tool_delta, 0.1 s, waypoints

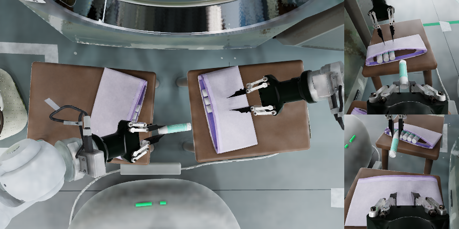R 194 668 8, -68 71 -18, -25 0 97, 30. L 16 649 -59, 73 66 16, 9 14 -99, 18. Camera 956, 6 100 -3, 100 -6 0

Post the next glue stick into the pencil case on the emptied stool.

R500500499500500500499 L499503520501507490482
